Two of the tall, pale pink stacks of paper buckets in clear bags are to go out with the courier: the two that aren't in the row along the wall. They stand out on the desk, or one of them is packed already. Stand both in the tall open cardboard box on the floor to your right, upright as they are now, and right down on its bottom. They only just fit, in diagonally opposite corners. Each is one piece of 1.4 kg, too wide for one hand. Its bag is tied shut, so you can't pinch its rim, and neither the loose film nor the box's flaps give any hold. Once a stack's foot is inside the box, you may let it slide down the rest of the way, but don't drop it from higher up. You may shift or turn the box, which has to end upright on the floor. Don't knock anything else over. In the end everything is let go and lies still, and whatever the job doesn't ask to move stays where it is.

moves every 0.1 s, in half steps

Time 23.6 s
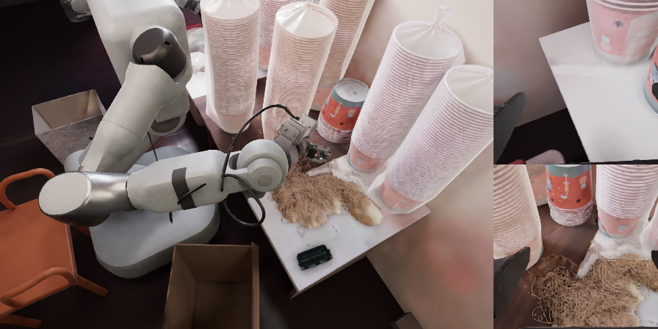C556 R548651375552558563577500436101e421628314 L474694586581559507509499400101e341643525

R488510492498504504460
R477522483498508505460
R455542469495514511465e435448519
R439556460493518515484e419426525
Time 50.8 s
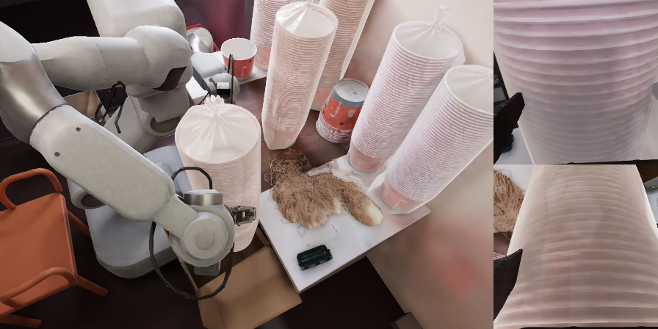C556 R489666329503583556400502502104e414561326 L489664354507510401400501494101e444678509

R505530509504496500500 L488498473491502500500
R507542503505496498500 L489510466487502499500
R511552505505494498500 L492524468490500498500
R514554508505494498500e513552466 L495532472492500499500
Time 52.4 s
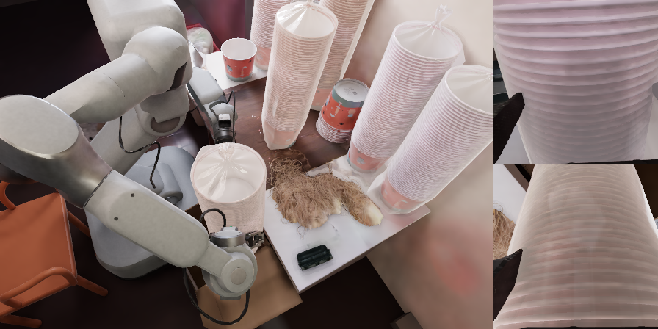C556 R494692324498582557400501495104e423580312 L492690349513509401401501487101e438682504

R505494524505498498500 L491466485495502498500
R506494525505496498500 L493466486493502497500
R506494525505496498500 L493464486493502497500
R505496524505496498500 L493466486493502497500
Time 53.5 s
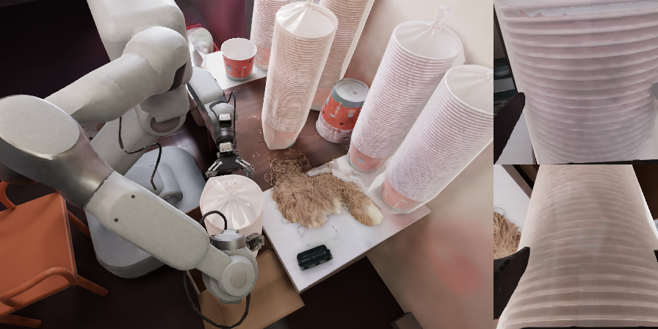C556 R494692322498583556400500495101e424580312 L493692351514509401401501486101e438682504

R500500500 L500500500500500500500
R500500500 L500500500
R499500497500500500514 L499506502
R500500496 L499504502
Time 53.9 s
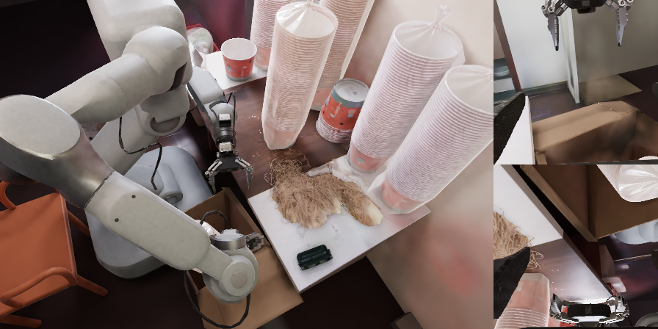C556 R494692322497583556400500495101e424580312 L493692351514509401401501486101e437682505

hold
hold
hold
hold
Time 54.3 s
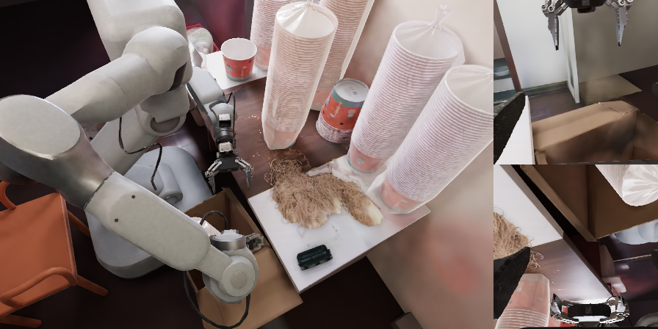C556 R494692322497583556400500495101e424580312 L493692351514509401401501486101e437682505

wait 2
R497508503496504500500 L498494514
R495514506490508502500 L495490531
R489526515483512503500 L494480558502500501500
R486536522479516504500 L494470576504498502500
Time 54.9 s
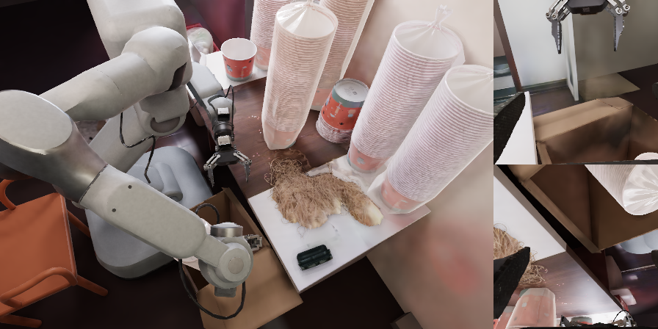C556 R494695322500587549400499501101e421579313 L491691357514510402401500486101e435681510

R480546530473520506500 L496458597504496502500
R478552534469522506500e506446516 L492450606
R476554540469522506500e532432512 L495446614503496499500
R463556538467522509500 L499448616504494500500e439466582
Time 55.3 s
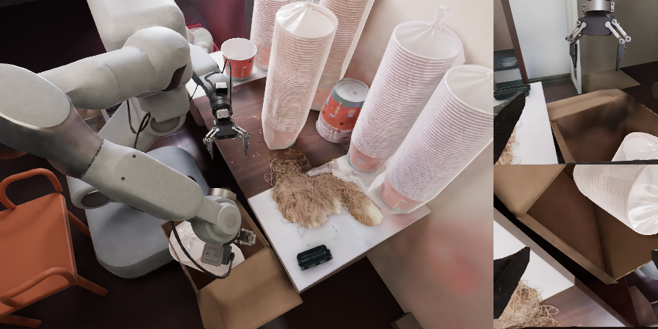C556 R491707326504597525402499521101e422570316 L490683381517514403402499482101e426675529

R468548536473520507500 L497450599503494499500e440470565
R479538537480516506500e566468490 L500456583501494498500
R487526525485510504500e578462491 L498470554
R480518515489504506500 L502478536
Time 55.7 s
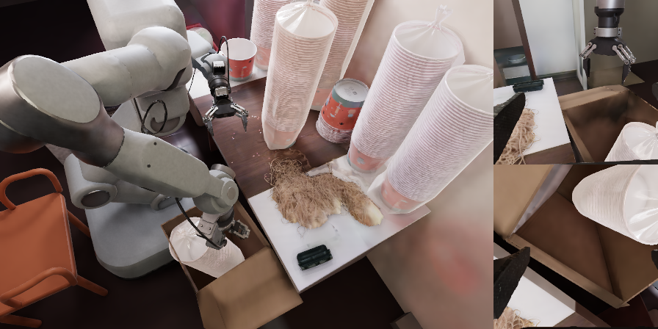C556 R487714330503599510405500532101e432566315 L490677395520515403402499479101e418669539

R489508506 L502488516
R495504506e520490500 L501494507
Re517490501 L500496500
L500496500
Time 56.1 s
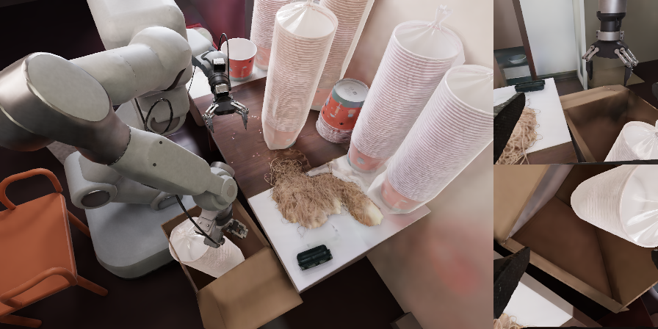C556 R486715331503600509406500533101e435564315 L490676397521515403402499479101e417669541

L500496500
L500496500
hold
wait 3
R489502506498506499460
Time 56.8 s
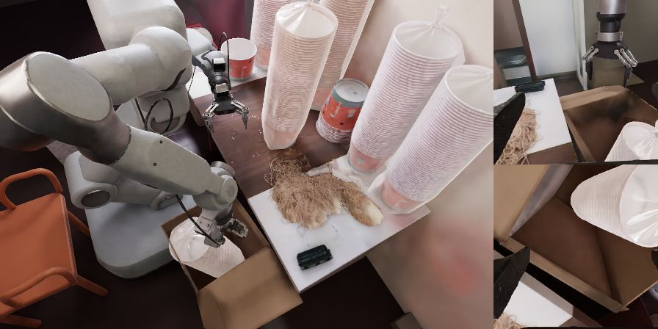C556 R486715331503600508406500533096e435564315 L490675397520515403402500479101e418668541

R480504511496514498460
R458516521493526497460e513484506
R448526527490534493460e518492499
R425544536489540495460
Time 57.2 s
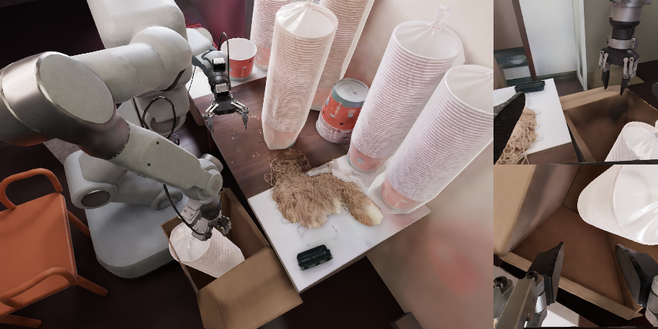C556 R480719334509600500414508551040e436565314 L490675397520515403402500479101e418668541

R425556541489546495460
R433566547492542494468e506588463
R442570546494536495481e524600460
R443576540495530498500
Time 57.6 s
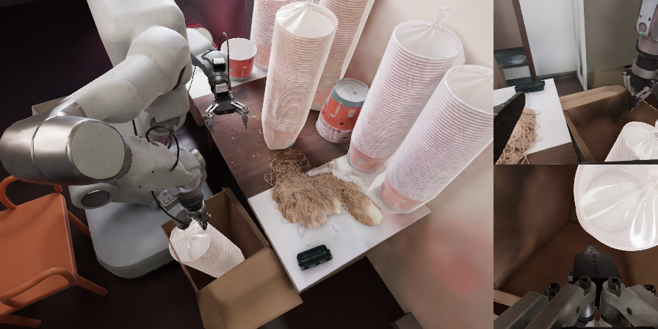C556 R468731341513598489433517572000e436582308 L490675397520515403402500479101e418668541

R447580535495526498500
R458578530496520498500e526612481
R469574525498514499500e537598486
R480560515496506498500
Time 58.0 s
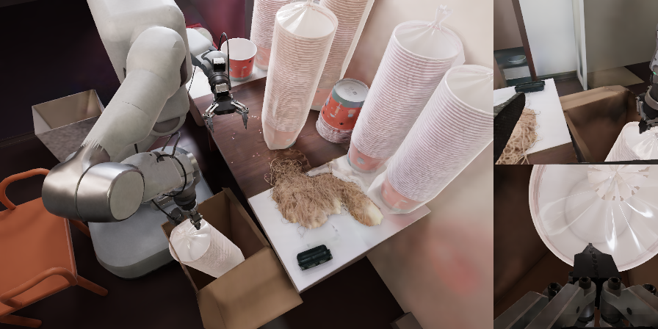C556 R461745346514598484443521580000e438601305 L490675397520515403402500479101e418668541

R482550512498506499500
R488534508e494542504
R492524503497504501500e501528503
R496512500
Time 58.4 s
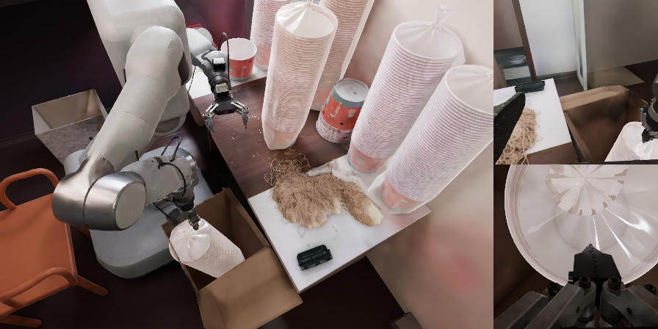C556 R460751347513598483446522581000e437610305 L490675397520515403402500479101e418668541

R497506501
R496502498
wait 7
R500504500
R500508500
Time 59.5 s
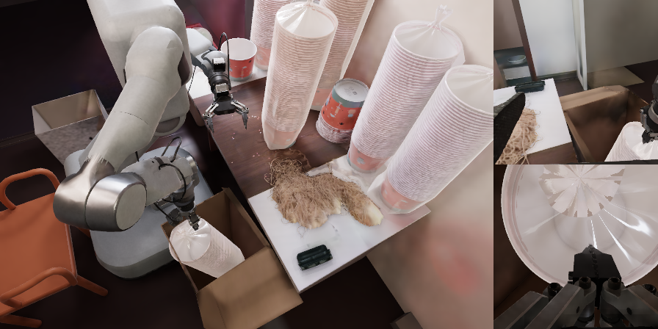C556 R459752347513598482446522581000e437611306 L490675397520515403402500479101e418668541

R499508497
R499508497
R500508500
R502506501
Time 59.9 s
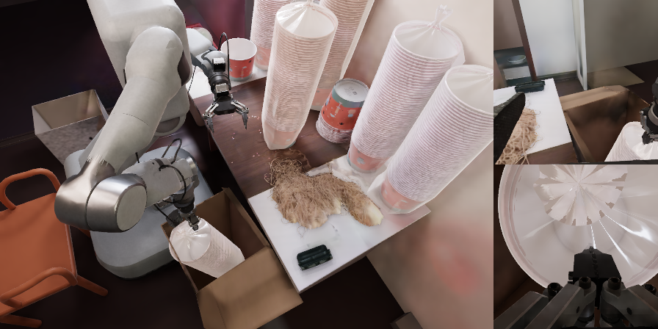C556 R459753347513598482446522581000e437612306 L490675397520515403402500479101e418668541

R502506501
R500506500
R502504501
R504502502
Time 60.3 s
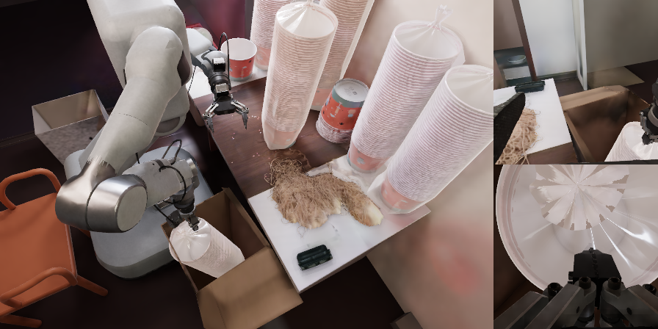C556 R459754346513598482446522581000e436613306 L490675397520515403402500479101e418668541

R504502502e486498502
R503504499e486498502
R503502499
hold
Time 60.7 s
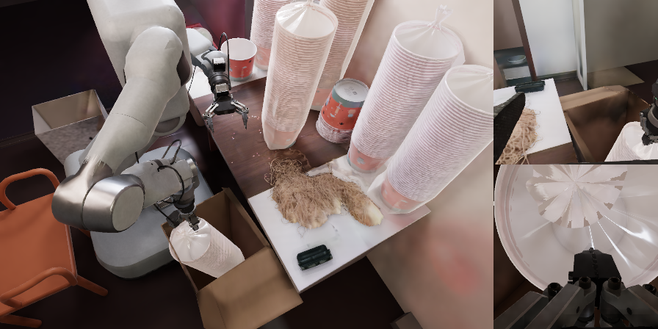C556 R459755347513598482446522581000e435613306 L490675397520515403402500479101e418668541

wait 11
R503502499
R503504499
R508504497499500497500
R515504496495500496500
R522502481493500492500
R527502470491500491500
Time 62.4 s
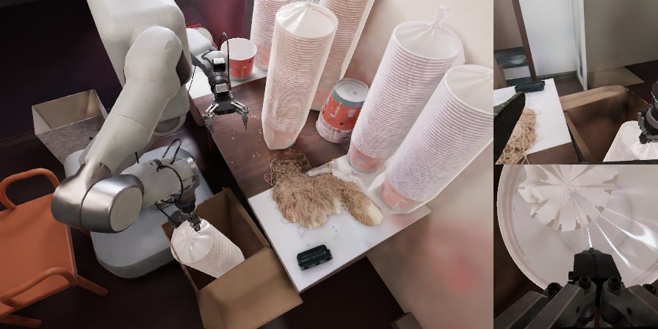C556 R461754345516596478446527580000e433615307 L490675397520515403402500479101e418668541

R516504459488502492500
R506504457487502494500
R500500500500500500500
R500500500500500500500
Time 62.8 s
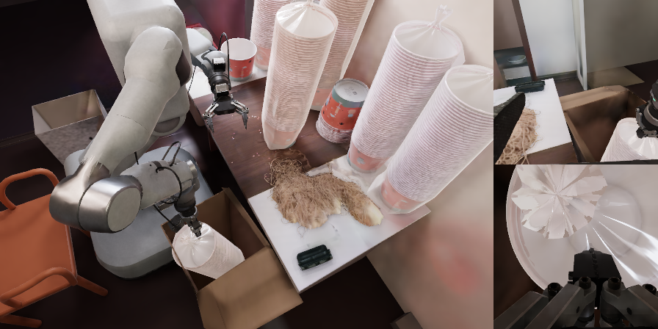C556 R462754341517595475447531579000e432615307 L490675397520515403402500479101e418668541

R502498505
R504500495
hold
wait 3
R502504501
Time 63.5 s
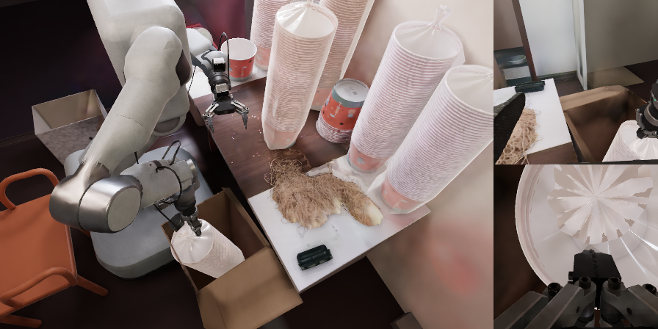C556 R462754341518595474447531579000e432615307 L490675397520515403402500479101e418668541

R502504501
R500506500
R498506499
R498506499
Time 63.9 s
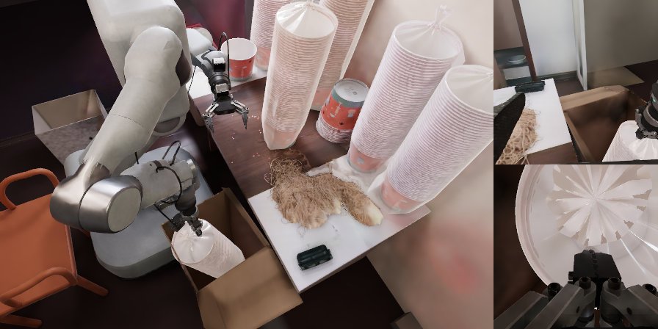C556 R463754342518595474447532579000e432616307 L490675397520515403402500479101e418668541

R496508500
R496508500
R496508500
R493510501
R493510501e487506505
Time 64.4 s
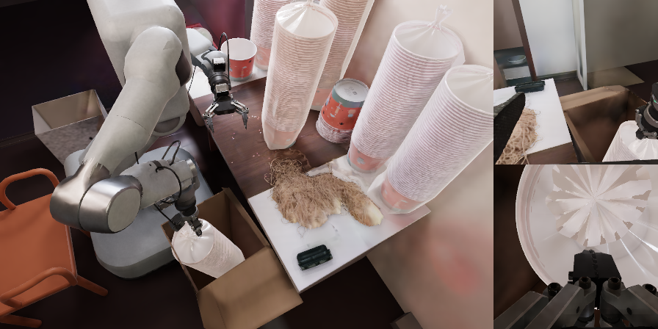C556 R463755342519595474447532578000e432616307 L490675397520515403402500479101e418668541

R496510500e487506505
R496510500
R496508500
R493510501
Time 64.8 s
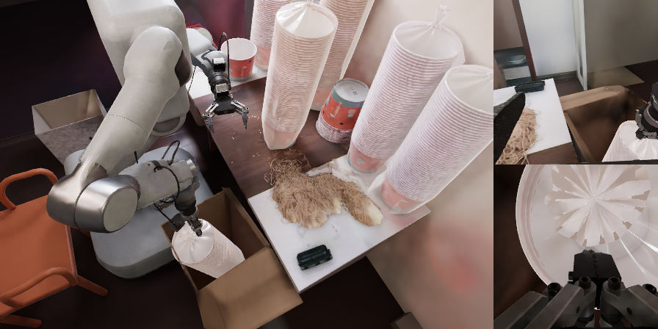C556 R463755341519595474447532578000e431616308 L490675397520515403402500479101e418668541

R495510502
R495510502
R495510502
R493510501
R493510501
R493510501
R495510502
R495510502
R499508497
R502508495
R507506485500502500500
R508508477496502498500
R507508475
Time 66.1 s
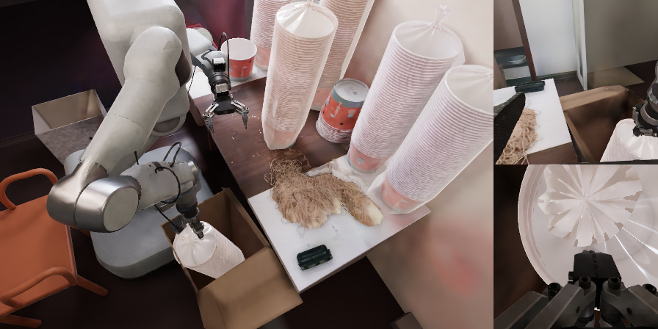C556 R465754338520594472447534578000e431615308 L490675397520515403402500479101e418668541

R504508476498502499500
R496510480500504500500
R485510480500506500500
R487512479502514496500
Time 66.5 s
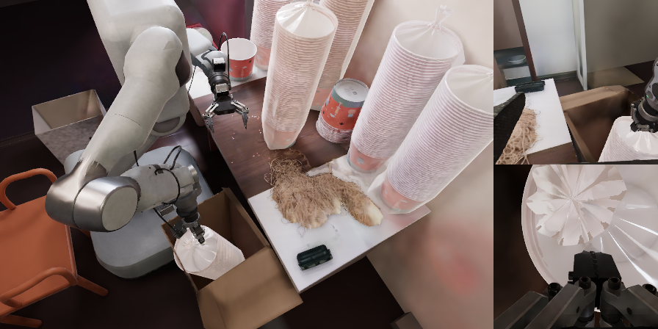C556 R466755334522593470451537579000e430615308 L490675397520515403402500479101e418668541

R491512476502524495500
R494512469503528493500
R497512468504530491500
R498514464506532492500
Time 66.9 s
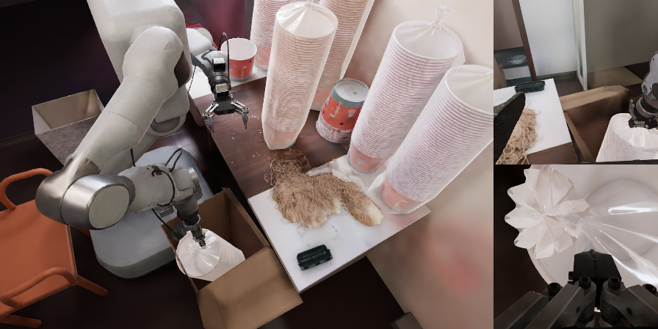C556 R468755331523592469464538585000e427614309 L490675397520515403402500479101e418668541

R500500500500500500500
R500500500500500500500
R487504518
R491504516
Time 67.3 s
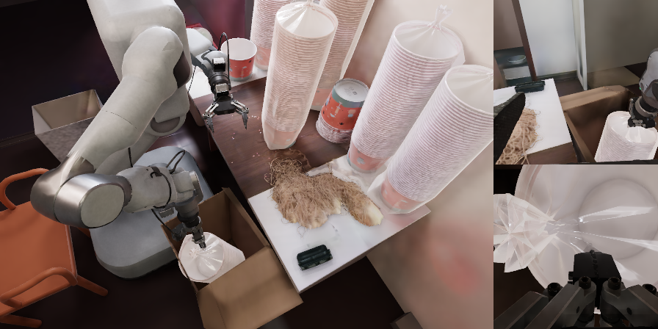C556 R468755330523592468468538587000e424614310 L490675397520515403402500479101e418668541

R492504512
R495502506
R495502506
R494504508
R494506508
R491506509
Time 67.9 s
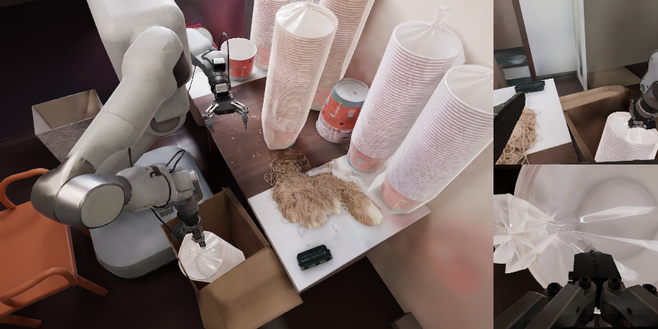C556 R468755331523592468468538587000e424615310 L490675397520515403402500479101e418668541

R491508509505502502500
R487508509505502504500
R485510509505502504500
R483510508504502506500
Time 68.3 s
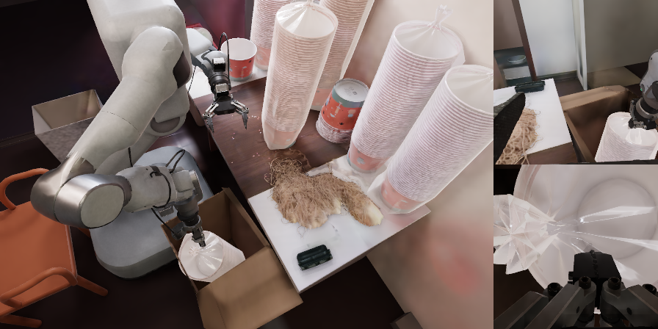C556 R468755331523592468468538587000e424615310 L490675397520515403402500479101e418668541

R481512509504502506500
R485512504505504504500e487504505
R489512500504508500500e483502508
R494510495505512498500
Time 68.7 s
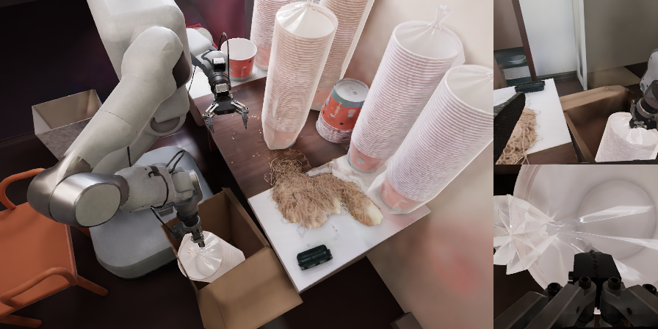C556 R467755331522592469471537588000e422615310 L490675397520515403402500479101e418668541

R495512491505514498500
R499512488505516498500
R498512490505516498500
R500500500500500500500
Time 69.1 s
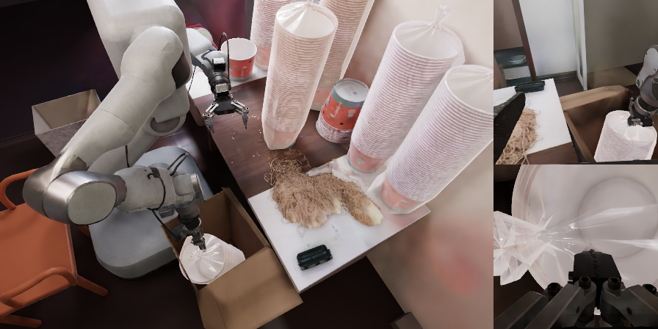C556 R469755328523592467479537590000e420614311 L490675397520515403402500479101e418668541

R500500500500500500500
R487502518
R486502516
R490502513
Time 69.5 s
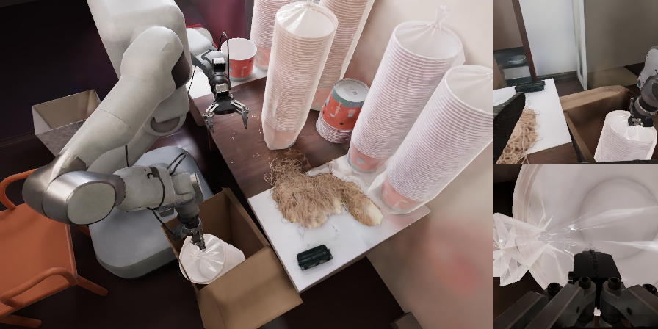C556 R468755329523592467479538590000e419615312 L490675397520515403402500479101e418668541

R497502507
R497502507
R494504508
R494506508
R493506510
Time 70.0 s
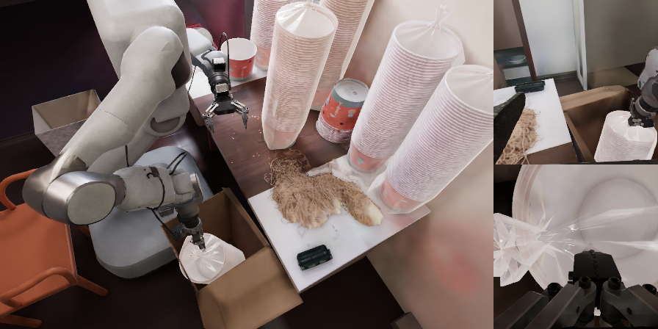C556 R468755329523592467479538590000e419615312 L490675397520515403402500479101e418668541

R493508510505500502500
R492508512505502502500
R491508511505502502500
R490508513
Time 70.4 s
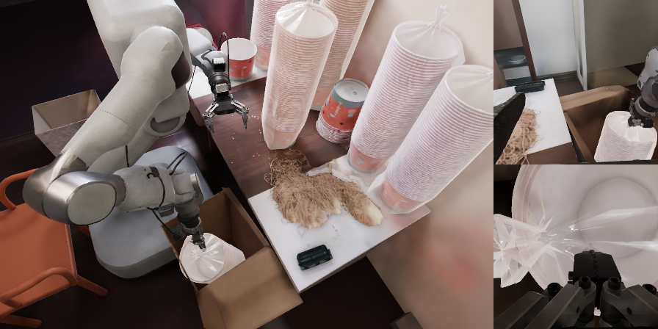C556 R468755329523592468479537590000e419615312 L490675397520515403402500479101e418668541

R490508517
R488508523505502502500
R485508528507500503500
R479508532508500506500
R476508535508500506500e489504506
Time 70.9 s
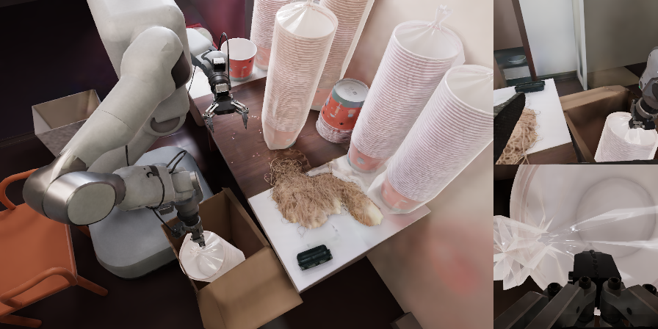C556 R467755332523592469478536591000e419615312 L490675397520515403402500479101e418668541

R473508536508500506500e486504507
R475508537509502504500
R478508530507502503500
R480506526507500503500
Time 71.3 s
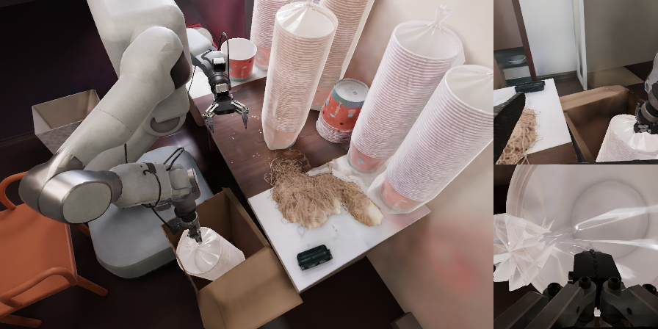C556 R464755335521593471478534592000e417616313 L490675397520515403402500479101e418668541

R481506518505500504500
R482504512
R488500508
R492494507
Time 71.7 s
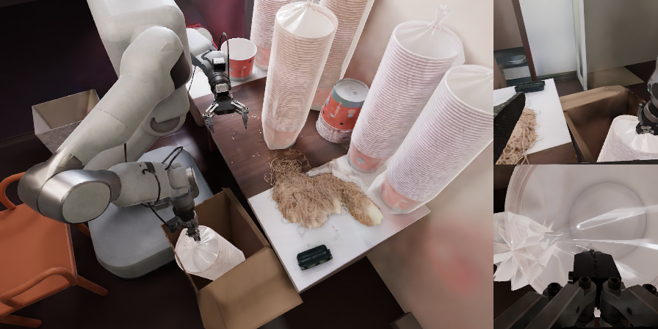C556 R462755337520594472478532592000e417615313 L490675397520515403402500479101e418668541

R504484515505494504500
R516476523506486507500e532476483
R532468536508476512500
R541466549511470516500
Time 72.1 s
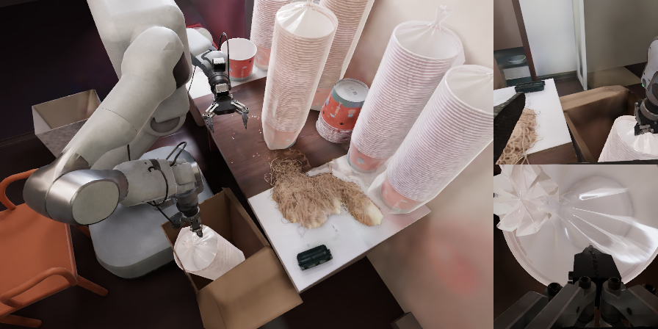C556 R465751342515596478465526590000e425612309 L490675397520515403402500479101e418668541

R554476561511468514500
R557490567511470516500e643508470
R546510549508478510500e644514477
R534524526505482504500
